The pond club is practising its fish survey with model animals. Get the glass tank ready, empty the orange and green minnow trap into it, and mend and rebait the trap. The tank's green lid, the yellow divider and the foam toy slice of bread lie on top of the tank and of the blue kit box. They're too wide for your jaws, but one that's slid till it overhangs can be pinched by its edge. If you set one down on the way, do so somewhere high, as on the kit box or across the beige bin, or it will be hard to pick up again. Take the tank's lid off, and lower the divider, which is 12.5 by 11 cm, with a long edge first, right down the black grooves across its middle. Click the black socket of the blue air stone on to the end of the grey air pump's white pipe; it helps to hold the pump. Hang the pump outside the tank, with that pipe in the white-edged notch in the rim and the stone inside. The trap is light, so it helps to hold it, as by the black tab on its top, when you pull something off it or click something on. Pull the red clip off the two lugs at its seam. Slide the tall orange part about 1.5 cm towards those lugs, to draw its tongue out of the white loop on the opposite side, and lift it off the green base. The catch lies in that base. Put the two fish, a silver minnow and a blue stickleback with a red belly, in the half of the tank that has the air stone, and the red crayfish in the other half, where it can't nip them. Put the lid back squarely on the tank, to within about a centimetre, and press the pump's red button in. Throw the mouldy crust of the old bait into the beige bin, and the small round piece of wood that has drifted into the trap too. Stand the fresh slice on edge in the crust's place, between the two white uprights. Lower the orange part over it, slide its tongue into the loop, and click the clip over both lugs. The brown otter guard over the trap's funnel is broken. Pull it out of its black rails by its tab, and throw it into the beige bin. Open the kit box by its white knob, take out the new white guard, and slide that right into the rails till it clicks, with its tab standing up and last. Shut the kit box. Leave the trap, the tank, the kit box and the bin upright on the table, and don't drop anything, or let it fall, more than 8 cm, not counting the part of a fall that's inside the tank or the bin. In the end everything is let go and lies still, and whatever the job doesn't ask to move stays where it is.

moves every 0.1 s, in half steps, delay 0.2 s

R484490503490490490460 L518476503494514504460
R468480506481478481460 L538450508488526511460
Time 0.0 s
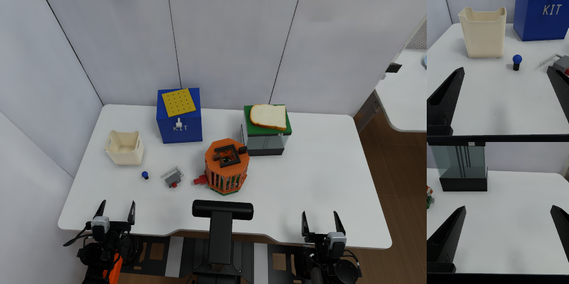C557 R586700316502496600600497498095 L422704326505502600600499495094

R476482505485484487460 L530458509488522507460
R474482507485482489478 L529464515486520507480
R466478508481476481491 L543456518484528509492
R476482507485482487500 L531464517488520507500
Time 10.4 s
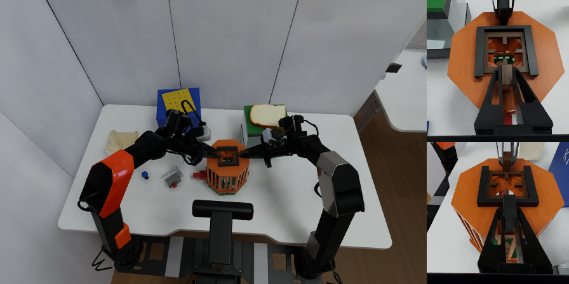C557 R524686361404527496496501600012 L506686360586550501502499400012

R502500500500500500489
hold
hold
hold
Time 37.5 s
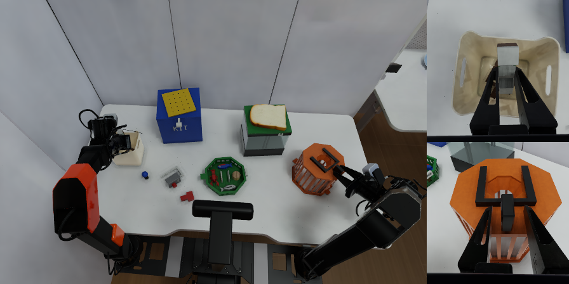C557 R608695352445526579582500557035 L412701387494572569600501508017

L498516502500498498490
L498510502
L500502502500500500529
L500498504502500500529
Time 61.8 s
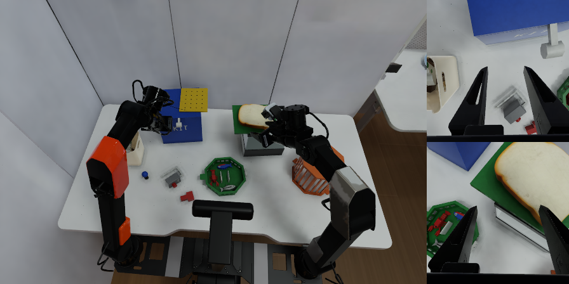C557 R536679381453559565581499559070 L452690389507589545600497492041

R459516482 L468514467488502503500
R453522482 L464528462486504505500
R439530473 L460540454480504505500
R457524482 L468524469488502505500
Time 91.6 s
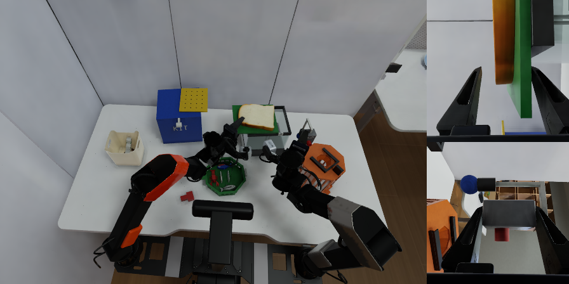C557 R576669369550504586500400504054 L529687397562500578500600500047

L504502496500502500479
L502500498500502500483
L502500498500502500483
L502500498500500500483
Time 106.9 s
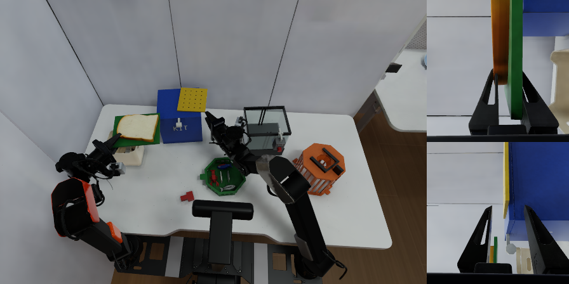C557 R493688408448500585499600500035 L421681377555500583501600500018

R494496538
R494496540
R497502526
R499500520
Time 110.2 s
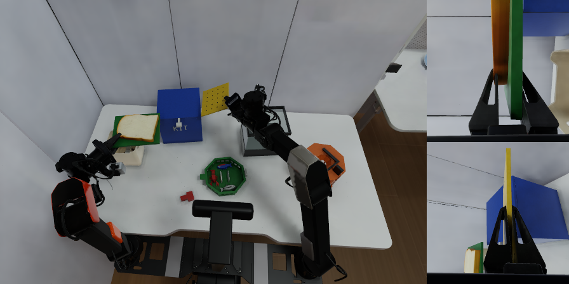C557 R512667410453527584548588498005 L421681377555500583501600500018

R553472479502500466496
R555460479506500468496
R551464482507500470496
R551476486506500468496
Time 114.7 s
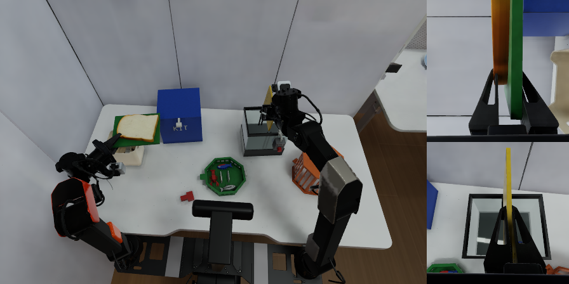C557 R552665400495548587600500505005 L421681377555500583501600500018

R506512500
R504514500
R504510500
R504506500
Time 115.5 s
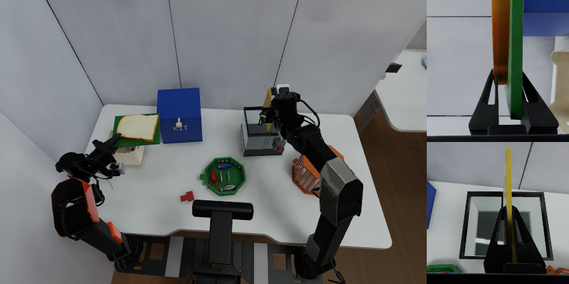C557 R552668400495548588600500505005 L421681377555500583501600500018

R504502502498502500496
R506506502
R500508498494502500496
R498506492494500502496
R498510502490500500496
R503516512486500501496
R501528512486500501496
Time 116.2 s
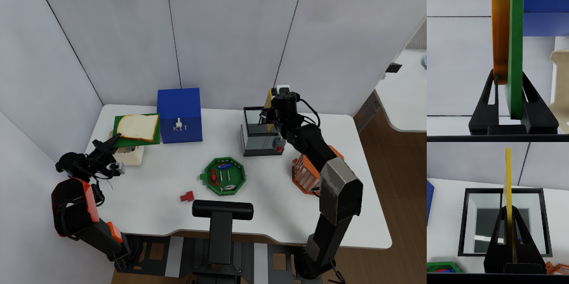C557 R553669400496551586600499504005 L421681377555500583501600500018

R500536510488502501496
R498552504494500500496
R500562500
R502572498
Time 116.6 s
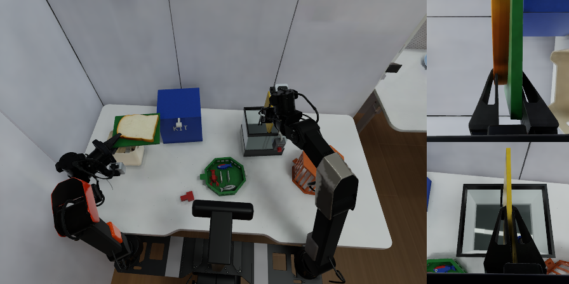C557 R552673401496556583600500505005 L421681377555500583501600500018

R502568498
R500556498
R500544498
R502534498
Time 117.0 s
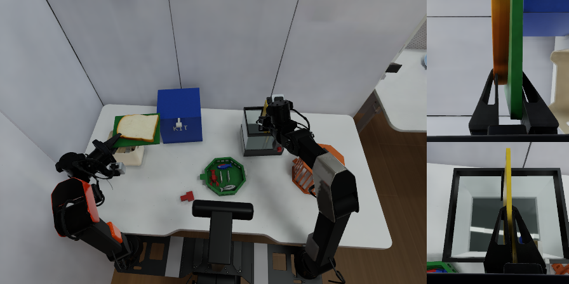C557 R552685401496556583600500505005 L421681377555500583501600500018

R500528498
R500524498
R500520498
R500520498
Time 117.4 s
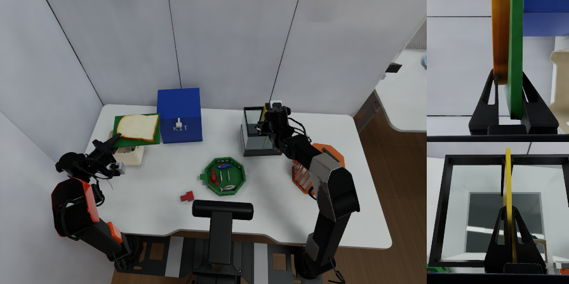C557 R552691401496556583600500505005 L421681377555500583501600500018

R500520498
R502520498
R502522498
R500518498
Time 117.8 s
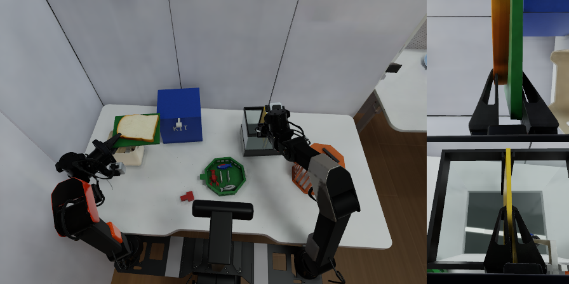C557 R552693401496555583600501505005 L421681377555500583501600500018

R500516498
R500516498494500498496
R500516498494500498496
R500514498
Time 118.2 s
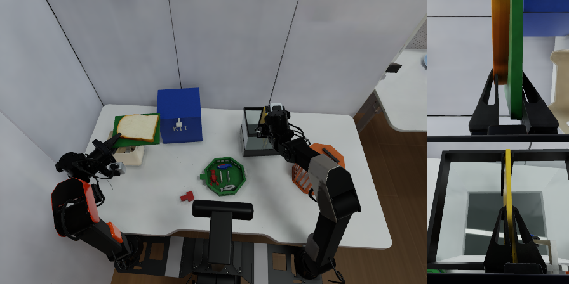C557 R552693401496554584600501505005 L421681377555500583501600500018

R500506498
R500504498
R500504498
hold
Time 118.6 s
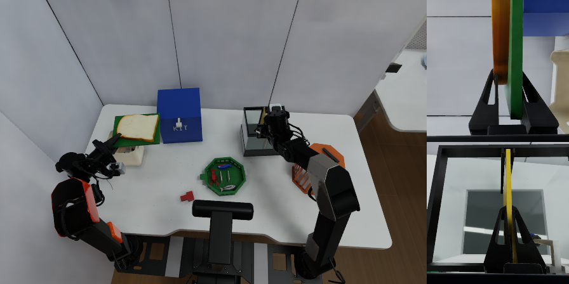C557 R552695401496556583600500505005 L421681377555500583501600500018

hold
R502502500500500500518
R500502500500500500518
R500500502500500500513
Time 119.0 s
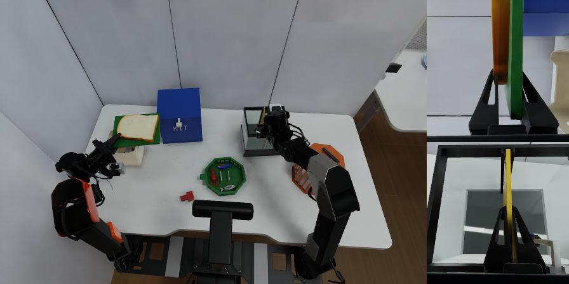C557 R552695401496556583600500505006 L421681377555500583501600500018

R498494504
R500496502
hold
hold
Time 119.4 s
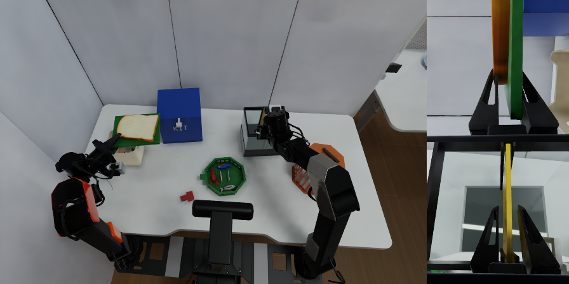C557 R553696400496557582600500505021 L421681377555500583501600500018

R495456488500494498500
R491414474500488498500
R484422465500476496500
R478452461498466496500
R476488459492464492500
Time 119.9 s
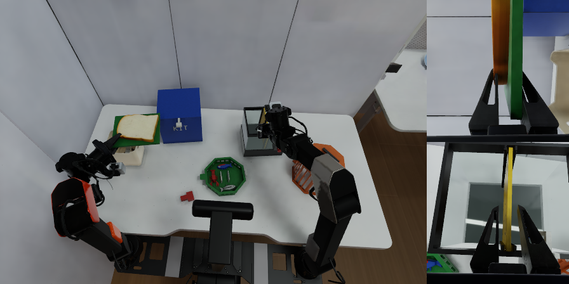C557 R551686397490558581599498514021 L421681377555500583501600500018

R476502461490464490500
R476498461492464492500
R478494461494464492500
R476496459492464492500
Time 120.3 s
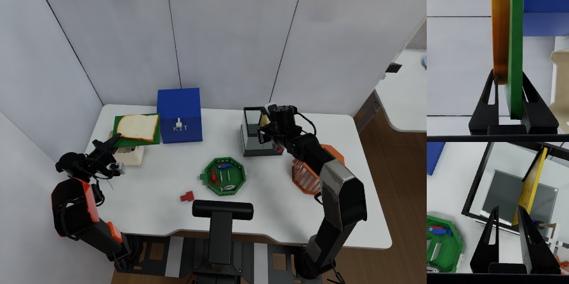C557 R545686390474565572593495537021 L421681377555500583501600500018

R472504459490464492500
R472508461492462492500
R472510461492462492500
R472518463490464492500
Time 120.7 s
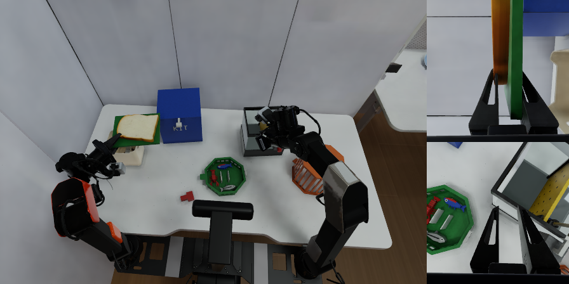C557 R539686380458571557577493564021 L421681377555500583501600500018

R468522463490464492500
R468526461490462490500
R466528462490462490500
R466530462490462492500
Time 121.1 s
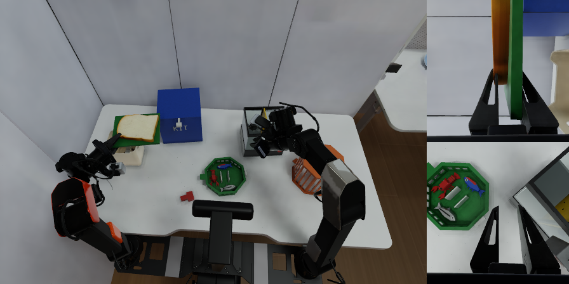C557 R534690374450576542560494580021 L421681377555500583501600500018

R466534462490462492500
R466538462490462490500
R464538462490462490500
R464540462490462492500
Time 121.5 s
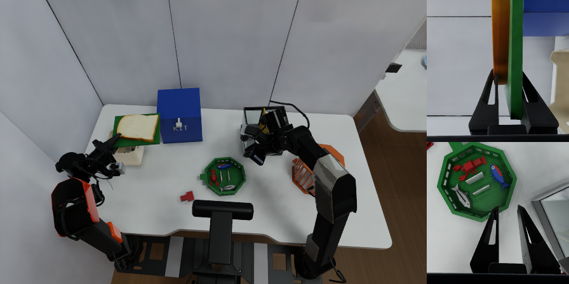C557 R528696366446581523536497593021 L421681377555500583501600500018

R464542462490462492500
R464542460490462490500
R464542460490462490500
R464542460490462492500
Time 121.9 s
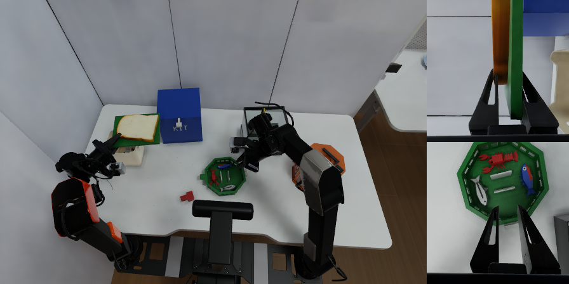C557 R520705358448586500506503600021 L421681377555500583501600500018

R466540464490464492500
R477526477494476494500
R485524487496488498500
R492528490498492498500
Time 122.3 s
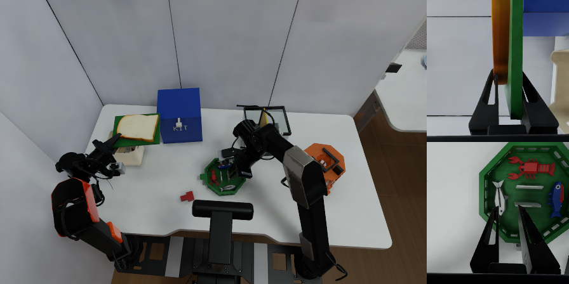C557 R515711352454587485485509598021 L421681377555500583501600500018

R494528490498492498500
R494524492498492498500
R496522494498492498500
R496518494500494500500
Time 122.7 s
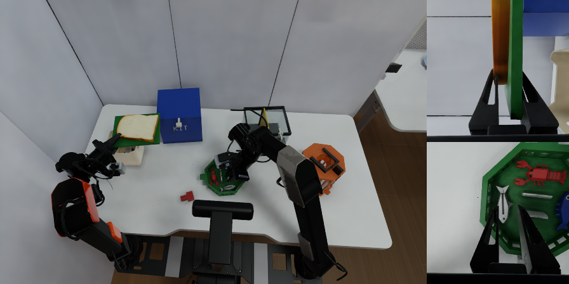C557 R513715350455588481480511597021 L421681377555500583501600500018

R496516494500496500500
R496516494500494500500
R496514494500494500500
R496512496
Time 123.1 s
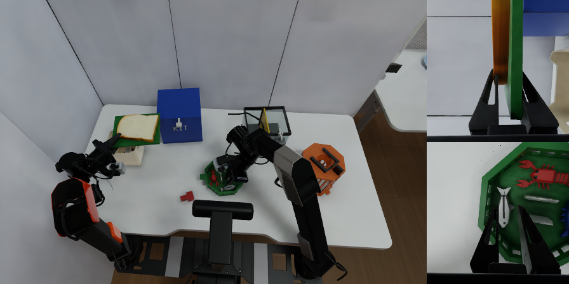C557 R512719349457588479477511597021 L421681377555500583501600500018

R498506496
R498502498
hold
hold
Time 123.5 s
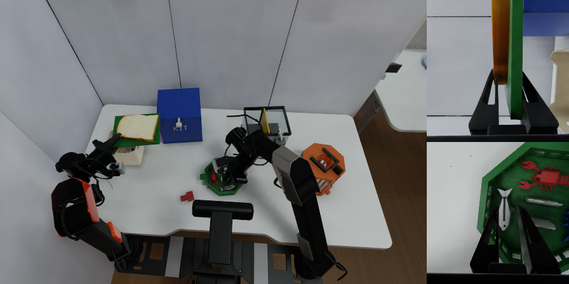C557 R512721349457588478476512596021 L421681377555500583501600500018

R498504498502498490500
R498506498505500482500
R494510496505502480500
R494512496505500482500
R496520496504500490500
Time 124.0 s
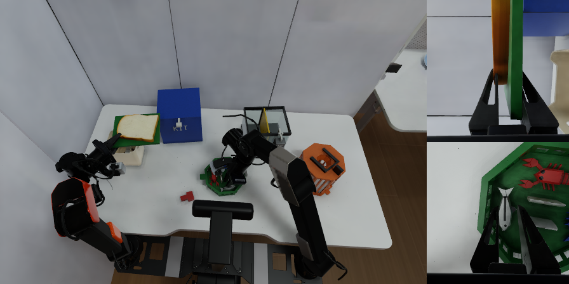C557 R512722349464591480477512596021 L421681377555500583501600500018

R496524494
R500522496
R502512496
R502510498
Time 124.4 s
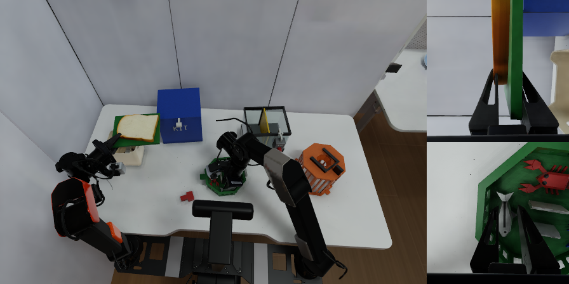C557 R511726348469593482477512597021 L421681377555500583501600500018

R500510498
R500512498
R500514496
R500512498
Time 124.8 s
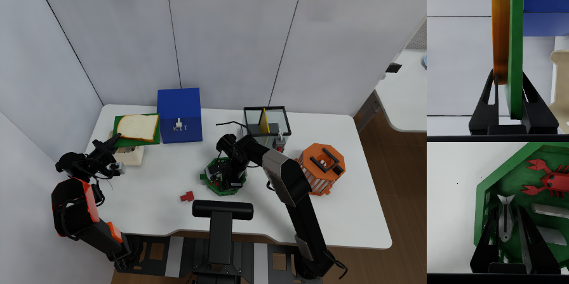C557 R511729348470593481477512597021 L421681377555500583501600500018

R502506498500500498479
R502500500500500500479
R502500500500500500488
R502500500500502500488
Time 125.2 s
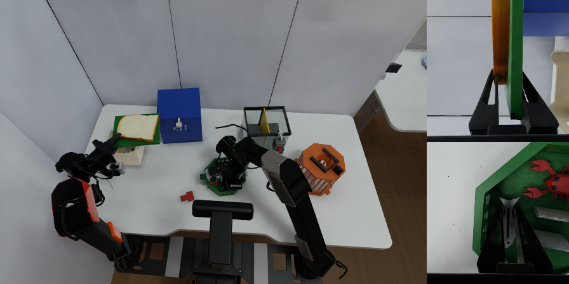C557 R511730347470593481477512597013 L421681377555500583501600500018

R502500500500502498488
hold
hold
hold
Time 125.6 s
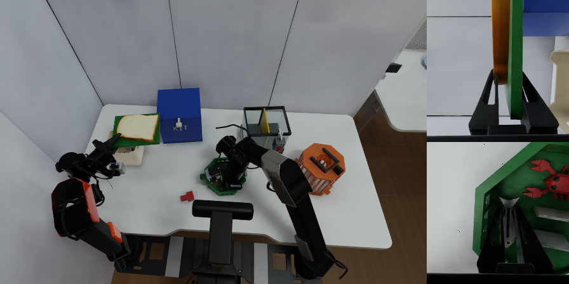C557 R511730347470593481478512597013 L421681377555500583501600500018

hold
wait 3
R504452508500502502490
R509406516500506504490
R522394535508522510490
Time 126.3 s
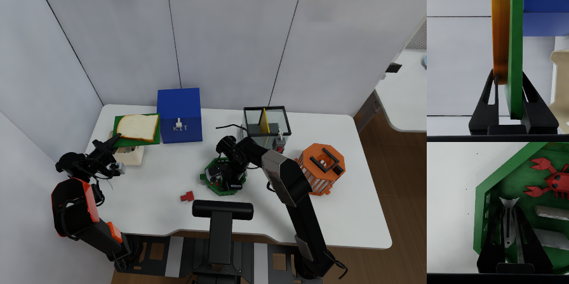C557 R512728346472594480478515597013 L421681377555500583501600500018

R538406546513536511490
R550420544510540510490
R548428542510540510490
R548432540510538510490
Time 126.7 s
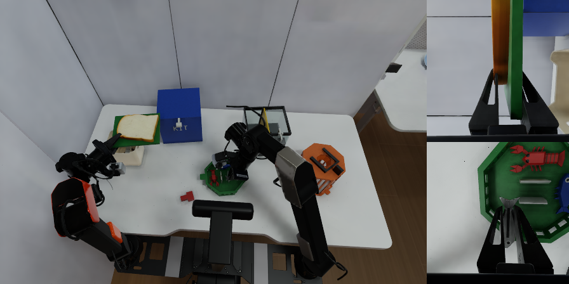C557 R517712352465593489494510599013 L421681377555500583501600500018

R548430540510538510490
R550430540510540510490
R548430540512538509490
R548434542512538509490
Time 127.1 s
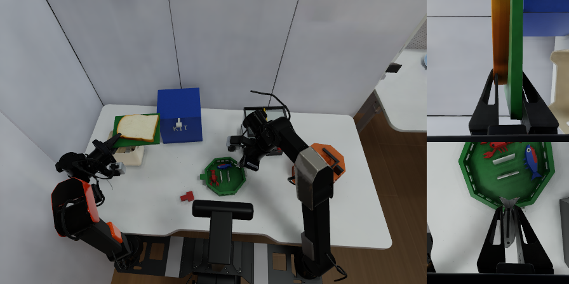C557 R527698360459591506525504597013 L421681377555500583501600500018

R548436544512540509490
R548444544512540507490
R546450546512538507490
R542458550512538509490
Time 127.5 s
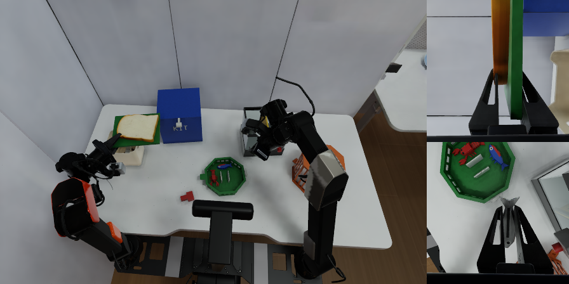C557 R536687368460588524551500586013 L421681377555500583501600500018

R543464554514538509490
R541474554512538507490
R539480552512538507490
R537490556512538507490
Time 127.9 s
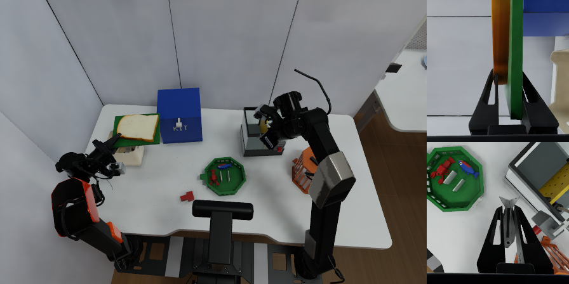C557 R543681376464585538570498571013 L421681377555500583501600500018

R537494556512538505490
R537506558510538506490
R533512562510538506490
R535516562510538506490
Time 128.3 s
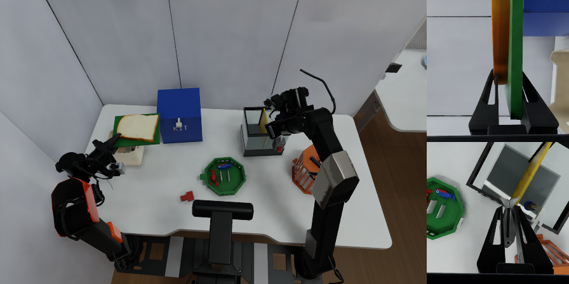C557 R550679387473580554587497549013 L421681377555500583501600500018

R533514562510536506490
R535520562510536506490
R533520562510538506490
R524536549506526504490
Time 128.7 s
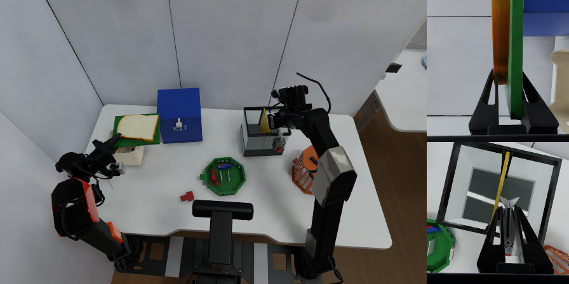C557 R557681398486575565597498523013 L421681377555500583501600500018

R512546537504512502490
R511548525502508502490
R509530516502506502490
R504524510
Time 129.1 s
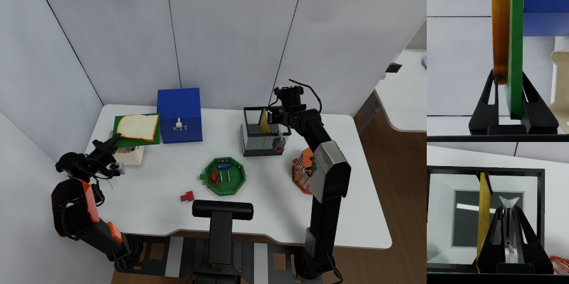C557 R561688407495572570600499507013 L421681377555500583501600500018

R502522510
R502522508
R502518506
R502514506
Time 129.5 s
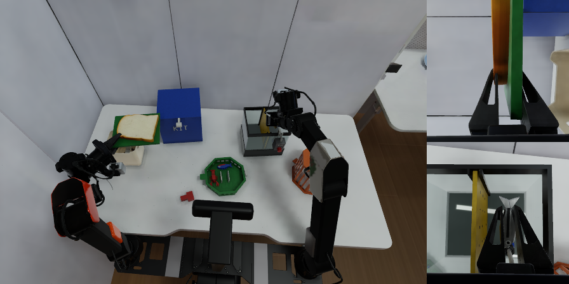C557 R561694409497572570600500505013 L421681377555500583501600500018

R502512506500498500490
R502512508
R502512508
R502510506
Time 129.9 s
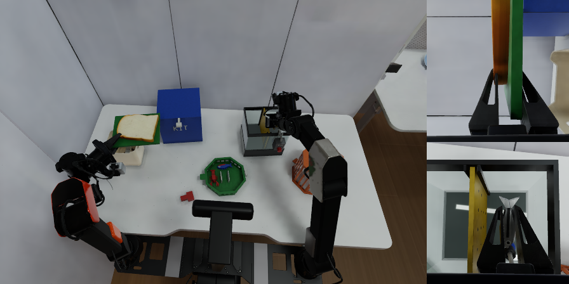C557 R561697409497572570600500505013 L421681377555500583501600500018

R502506504502500500517
R502502504502500500517
R502500504502498500513
R500498504
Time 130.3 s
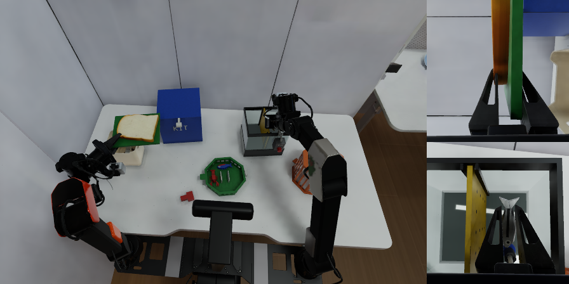C557 R561698410497572570600500505021 L421681377555500583501600500018

R502498504
R502498504
hold
hold
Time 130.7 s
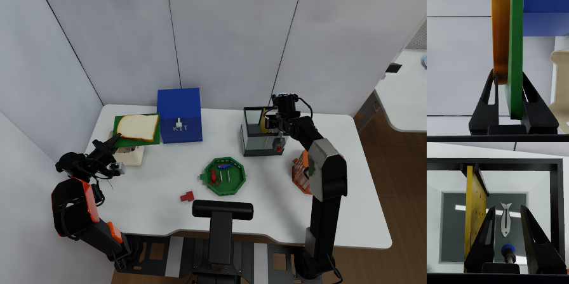C557 R561698410497571570600499506027 L421681377555500583501600500018

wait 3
R499454484500502500500
R498408468
R482410453500510508500
R467436442499518514500
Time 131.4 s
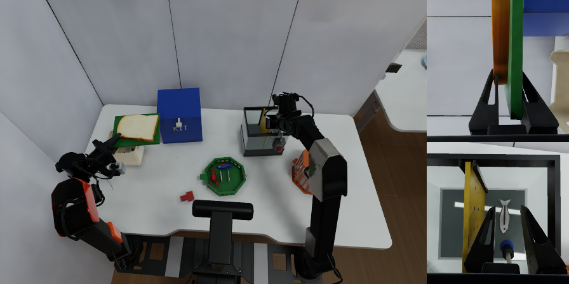C557 R562696408497574568600499506027 L421681377555500583501600500018

R463474444492514510500
R461494446490516508500
R459500440489520513500
R459496446490516510500
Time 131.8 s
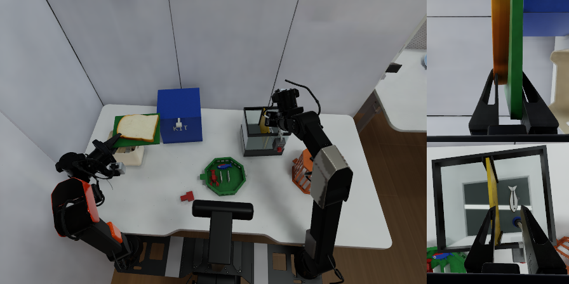C557 R557685397500575566599508491027 L421681377555500583501600500018

R459496446491518512500
R455504444489524515500
R466506460490514508500
R466508468490514508496
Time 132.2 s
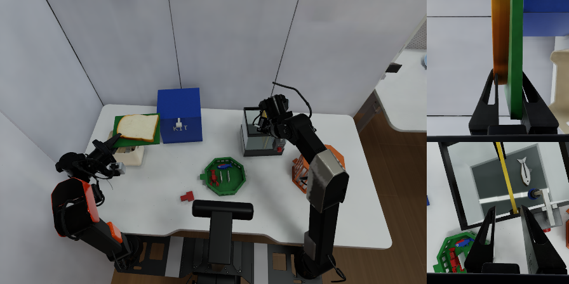C557 R550685388502579561596515476027 L421681377555500583501600500018

R464518464489526515500
R452528462485526517500
R452528464485524519500
R457530472485526519500
